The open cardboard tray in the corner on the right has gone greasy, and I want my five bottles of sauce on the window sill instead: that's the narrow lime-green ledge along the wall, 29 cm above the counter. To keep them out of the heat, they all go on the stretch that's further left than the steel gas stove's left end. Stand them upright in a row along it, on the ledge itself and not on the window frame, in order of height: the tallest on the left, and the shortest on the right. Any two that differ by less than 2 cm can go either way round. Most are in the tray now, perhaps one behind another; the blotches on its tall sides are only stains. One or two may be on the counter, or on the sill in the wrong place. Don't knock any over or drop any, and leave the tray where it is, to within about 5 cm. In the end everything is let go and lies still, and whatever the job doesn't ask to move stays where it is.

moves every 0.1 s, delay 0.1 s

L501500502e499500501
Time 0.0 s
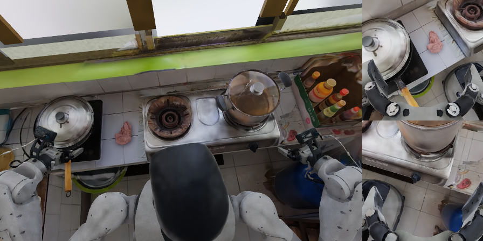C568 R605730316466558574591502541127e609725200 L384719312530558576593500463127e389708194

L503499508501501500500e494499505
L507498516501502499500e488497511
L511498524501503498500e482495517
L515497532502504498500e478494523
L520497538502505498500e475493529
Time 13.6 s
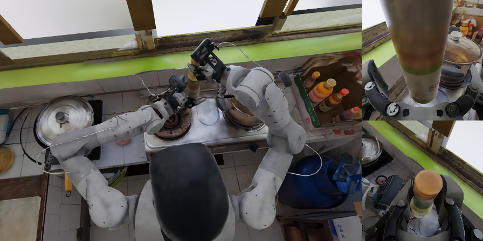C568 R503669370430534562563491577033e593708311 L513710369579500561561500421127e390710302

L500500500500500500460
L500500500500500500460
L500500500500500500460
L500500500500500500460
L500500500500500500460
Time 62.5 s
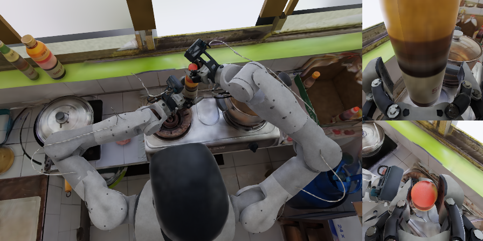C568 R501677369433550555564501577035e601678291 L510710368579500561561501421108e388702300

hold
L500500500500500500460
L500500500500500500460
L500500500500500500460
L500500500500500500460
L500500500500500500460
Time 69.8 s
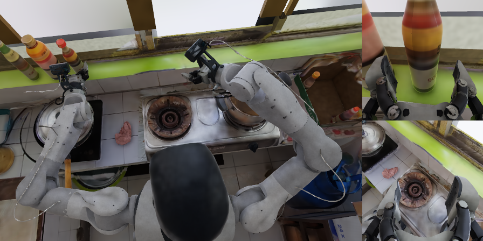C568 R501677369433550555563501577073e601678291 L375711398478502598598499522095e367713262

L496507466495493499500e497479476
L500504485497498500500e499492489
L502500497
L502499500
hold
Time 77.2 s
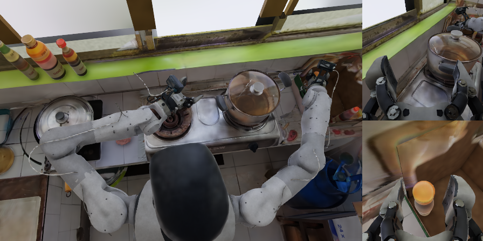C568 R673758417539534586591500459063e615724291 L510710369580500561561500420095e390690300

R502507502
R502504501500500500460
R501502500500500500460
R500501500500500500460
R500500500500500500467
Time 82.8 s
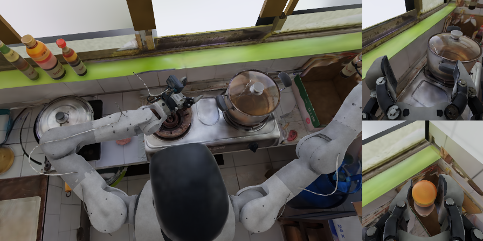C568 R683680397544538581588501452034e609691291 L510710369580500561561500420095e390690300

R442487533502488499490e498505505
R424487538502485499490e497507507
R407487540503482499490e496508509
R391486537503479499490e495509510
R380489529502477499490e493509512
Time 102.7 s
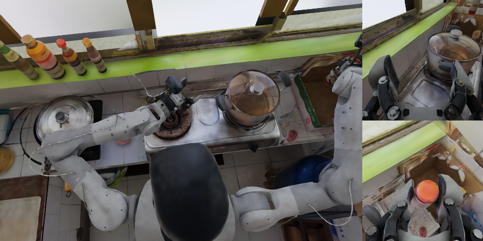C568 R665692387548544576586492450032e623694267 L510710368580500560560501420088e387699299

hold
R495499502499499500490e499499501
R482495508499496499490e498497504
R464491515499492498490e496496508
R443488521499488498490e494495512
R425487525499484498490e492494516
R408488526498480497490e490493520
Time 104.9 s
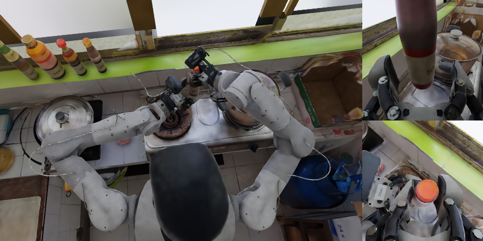C568 R503686371439550561566491574032e597704307 L510710368580500560560501420088e387699299

R496499495e498503502
hold
hold
hold
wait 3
L500500500500500500460
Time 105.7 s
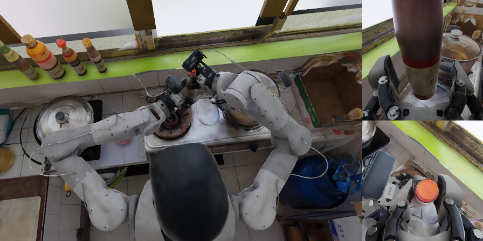C568 R501686369436550558563491577032e596705309 L510710368580500560560501420088e387699299

L500500500500500500460
L500500500500500500460
L500500500500500500460
L500500500500500500460
L501500499500500500460
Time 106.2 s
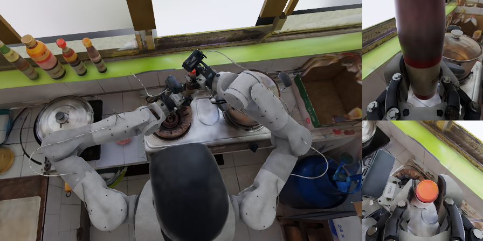C568 R501686369436550558563491577032e596705309 L509710368579500561561501421043e387699299

L501500499500500500460
L501500499500500500460
R500500500501500501524
R500500500501500501524
R500501500500501500520
R501502500499501500505
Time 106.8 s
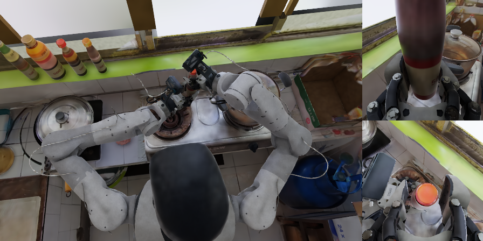C568 R501686369436549559563491577052e596706308 L510710368580500560560501420043e388699300

R500501500
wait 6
R514494490e509500494
R544482467e529502479
R566473449e543503466
R556477455503501501500e536504469
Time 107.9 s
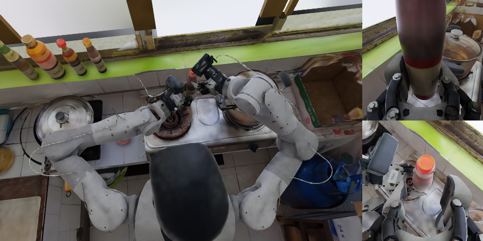C568 R512683360436551557563493577055e602706304 L510710368579500561561501421043e388699300

R526489479e516502485
R505497496
hold
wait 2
L496499505500499499490e499503499
L485495518501494498490e497510498
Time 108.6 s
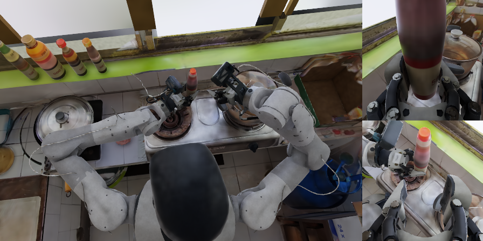C568 R522678351436550559564492576055e609707297 L509710368579500561561501421043e387700299

L468492535502488498490e494518495
L449491549503483497490e491525492
L429493560503477497490e489530488
L411500563501473497490e488531485
L396506559499471497490e488531482
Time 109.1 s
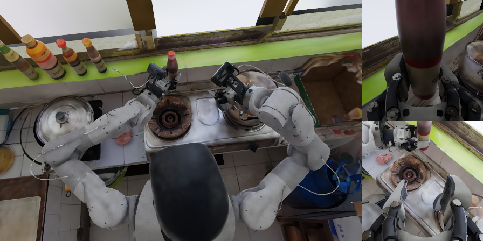C568 R522678351436550559564492576055e609707297 L485706391558494581581502442043e383710295

L386513551498470499490e488528479
L387516538498472500490e489524479
L398518525497476500490e491519480
L419516514497481500490e493514484
L450510506498488500490e496508491
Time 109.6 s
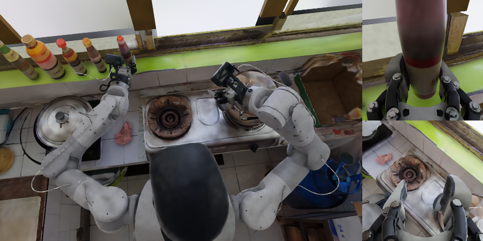C568 R522678351436550559564492576055e609707297 L431713412513497599599500487043e378722286

L482504502500496500490e499503496
L498501500
hold
L501501500
L502501500
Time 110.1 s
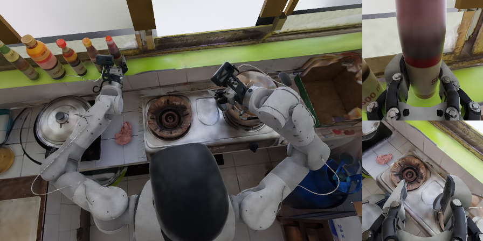C568 R522678351436550559564492576055e609707297 L422714413506497600600500494043e377724284

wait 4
L501502499
L501504499
L501505498
L501504498
L500504499
L500504499
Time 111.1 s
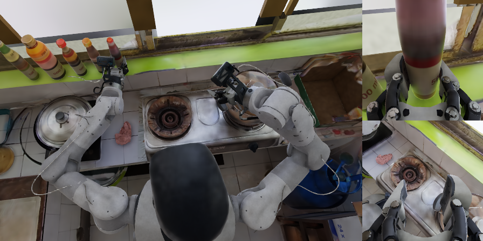C568 R522678351436550559564492576055e609707297 L423716413507497600600500493043e377724284

L500504499
L500504498
L500504499
L500504499
L499504500
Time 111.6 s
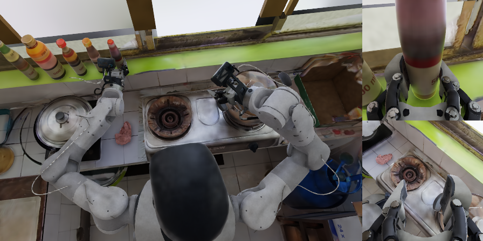C568 R522678351436550559564492576055e609707297 L423718412507497600600500493043e377725283

L499504500
L499504500
L500503500501500500528
L500502500501500500528
L500502500500499500524
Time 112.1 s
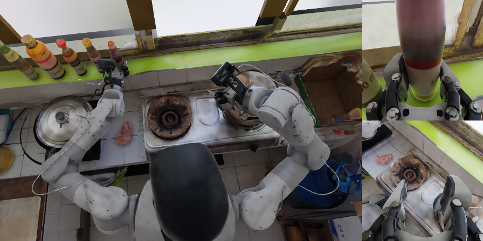C568 R522678351436550559564492576055e609707297 L423719412507496600600501493054e377725283

L499502500499499500507
L500502500
hold
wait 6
L499499496e498499496
L496497485501500499500e492495488
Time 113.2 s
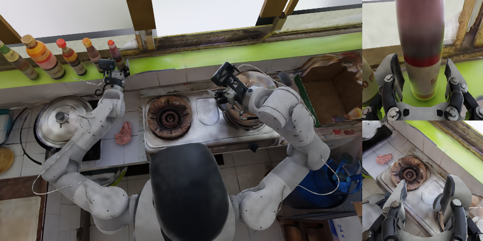C568 R522678351436550559564492576055e609707297 L423720412506496600600501494069e376725282

L493495471e485490476
L494494460501500500500e482484468
L497494453e482480463
L501497451e484477462
L504499453e488477465
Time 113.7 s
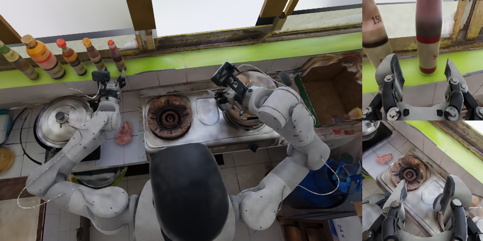C568 R522678351436550559564492576055e609707297 L420717394505495600600499495069e369719270

L506502462499501502500e492480472
L505503476e496487482
L502501490e498495492
L500501497
hold
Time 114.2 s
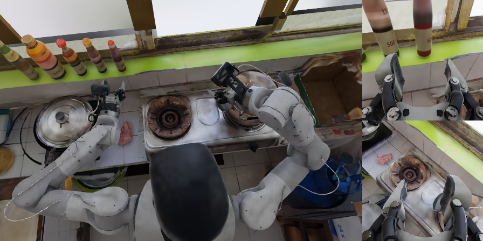C568 R522678351436550559564492576055e609707297 L421717381506496600600501494069e366711260

hold
hold
hold
hold
hold
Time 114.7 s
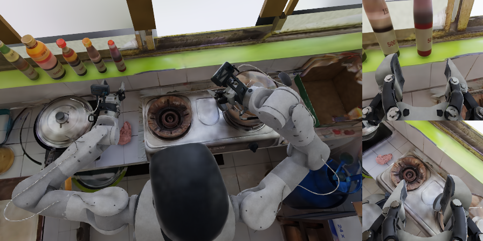C568 R522678351436550559564492576055e609707297 L421717381506496600600501494069e366711259

hold
hold
hold
hold
hold
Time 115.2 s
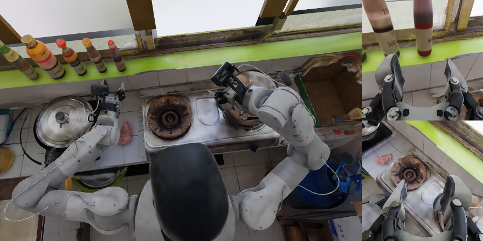C568 R522678351436550559564492576055e609707297 L421717381506496600600501494069e366711259

hold
hold
hold
hold
hold
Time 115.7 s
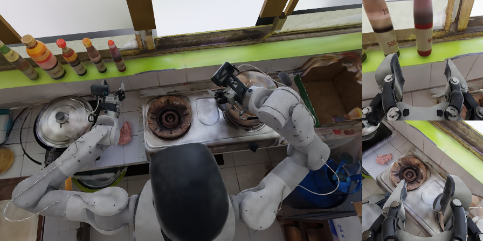C568 R522678351436550559564492576055e609707297 L421717381506496600600501494069e366711259

done
